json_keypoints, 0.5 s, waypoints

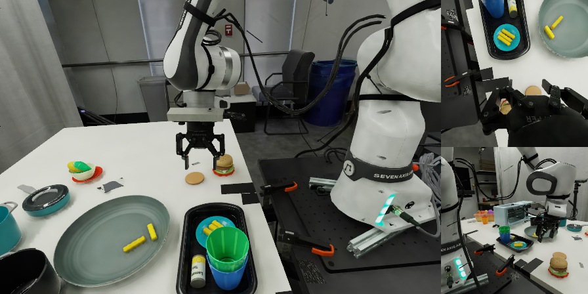R 396 -153 91, 6 27 -96, 98 -19 0, 79. Camera 365 380 449, -5 -88 -48, -100 8 -4
{"arm": {"points": [389.2, -185.7, 206.5, 347.5, -144.1, 90.9, 444.3, -162.8, 91.3]}}

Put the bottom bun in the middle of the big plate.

{"arm": {"points": [419.8, -219.1, 179.3, 373.8, -202.6, 59.4, 469.5, -221.7, 59.7]}}
